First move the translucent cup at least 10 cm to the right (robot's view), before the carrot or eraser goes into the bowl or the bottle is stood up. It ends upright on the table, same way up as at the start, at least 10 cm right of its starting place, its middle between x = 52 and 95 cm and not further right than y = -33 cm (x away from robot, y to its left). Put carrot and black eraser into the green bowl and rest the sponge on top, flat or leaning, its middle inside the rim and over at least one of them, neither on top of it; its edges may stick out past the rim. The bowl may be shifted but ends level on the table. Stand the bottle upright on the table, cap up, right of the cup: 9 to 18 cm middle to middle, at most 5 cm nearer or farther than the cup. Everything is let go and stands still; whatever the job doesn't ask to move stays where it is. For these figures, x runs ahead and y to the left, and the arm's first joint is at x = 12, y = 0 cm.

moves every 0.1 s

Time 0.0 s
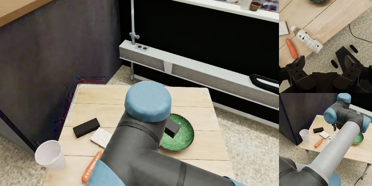C548 R505631296499600501577501436085

R493503502500500500460
R486505504500499501460
R467513509501498502460
R453519513501496503475
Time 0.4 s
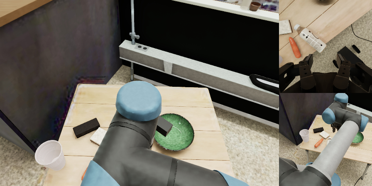C548 R498633299498600502578503438047

R437526517502496503490
R433527518502495504500
R430529518502495504500
R430529517501495504500
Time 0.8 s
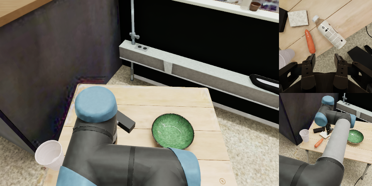C548 R475642306493600506581509443042

R430530517501495504500
R431529517501496504500
R431528518501495504500
R430528518501495504500
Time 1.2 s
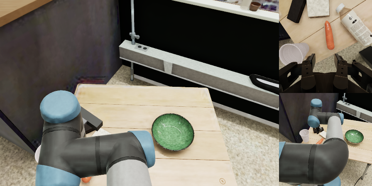C548 R450652313488599507584514448042

R433527518502495504500
R436526517502496503500
R451523513501497502500
R463521509500498502500
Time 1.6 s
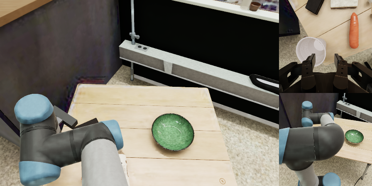C548 R429660319484598509586518452042

R483520504
R492521501
R500515499
R500508498
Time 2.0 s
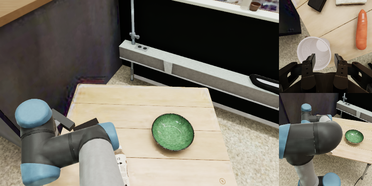C548 R426666320483598509586519452042

R500503498
R500503498
R500503498
R500502498
R500502498
R500502499
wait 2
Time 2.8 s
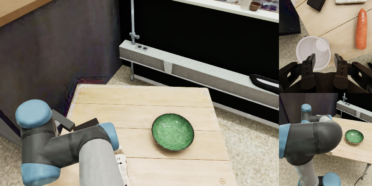C548 R426666319483598508586519452042

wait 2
R502503498
R503506497
R503512497
R501515500
R501519501
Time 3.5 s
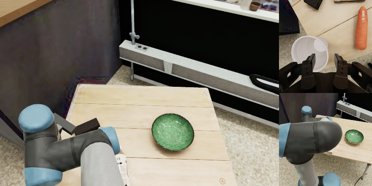C548 R426671318483598508586519452042

R501520501
R501518500
R501516500
R501511501
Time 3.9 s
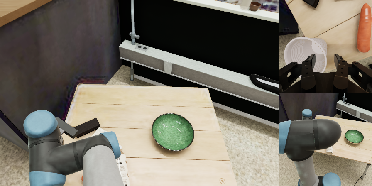C548 R426677318483598508586519452042

R501508501
R501503501501499500460
R501501500501499500460
R501500500500500500460
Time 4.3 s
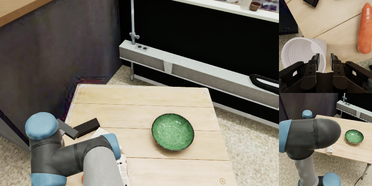C548 R426678318483598509586519453016

R501499501500500500476
R500499501500500500491
R500499501500500500494
R501499501500500500494
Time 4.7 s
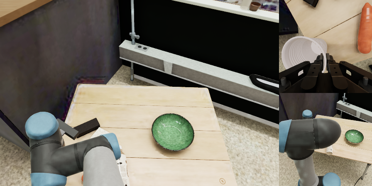C548 R426678318483598508586519453006

R501500500500500500494
hold
hold
hold
R500491500
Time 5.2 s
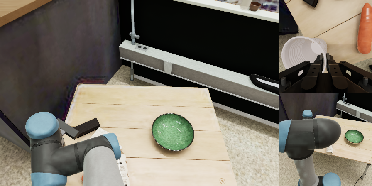C548 R426678319483598508586519453006

R500482500
R503471505
R506465509
R516473525
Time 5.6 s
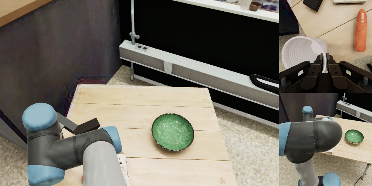C548 R428669320483598508586519453006

R525485537
R535495552
R540497557
R542498561
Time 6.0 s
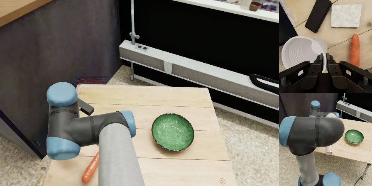C548 R440667338483598508586519453006

R543499561
R543499562
R543499561
R542499561
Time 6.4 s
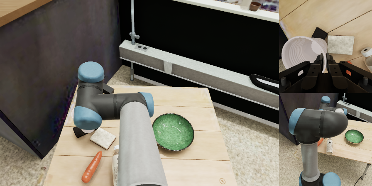C548 R456666360483598509586519453006

R542499561
R543500562
R543500561
R540501557
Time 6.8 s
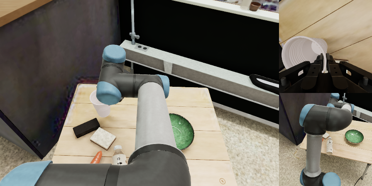C548 R471665382483598509586519453006

R536501551
R525509536
R517516524
R507522510
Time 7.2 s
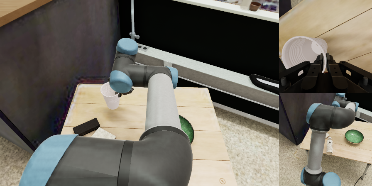C548 R480668394483598508586519453006

R504521506
R500514502
R500508501
R500503500
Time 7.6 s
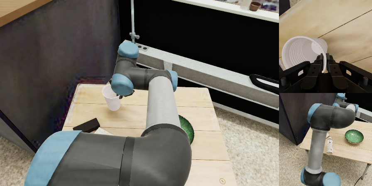C548 R481672394483598509586519453006

R500503500
R500502501
R500502501
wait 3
R500502500
R500504500
R500508500
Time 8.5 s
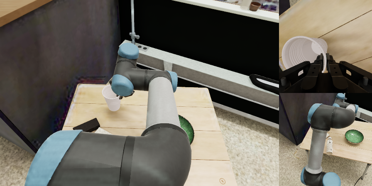C548 R481674395483598509586519453006

R500511500
R500512500
R500511500
R500507499
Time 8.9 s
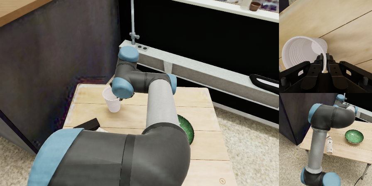C548 R481677395483598509586519453006

R500505499
R500503499500500500528
R500502499500500500528
R500501499500500500528
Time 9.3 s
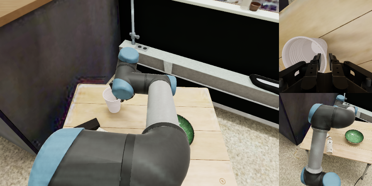C548 R481678395483598509586519453025

R500500499500500500516
hold
hold
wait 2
R500491500
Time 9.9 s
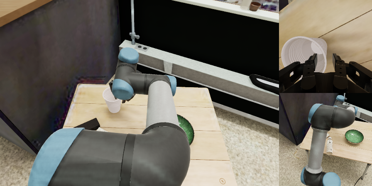C548 R481678394483598509586519453034

R500483500
R498466499500501499530
R496454498500501499530
R485462491499506498528
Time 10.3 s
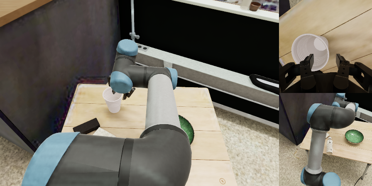C548 R480668394484598508586518452055

R474478484499509498515
R458500473497515496500
R449509467496517495500
R442516462495520494500
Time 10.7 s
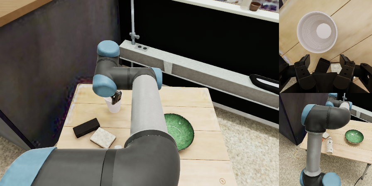C548 R465668384490599506576512436064

R442516462496520494500
R443515462496520495500
R444515463496520495500
R454519470497516496500
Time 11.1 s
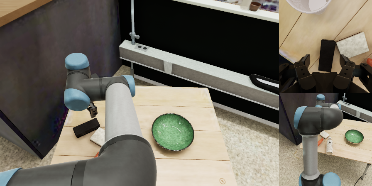C548 R447674372496600502561504421064

R464524477497513496500
R481538487498506498500
R490546493499504499500
R498542498
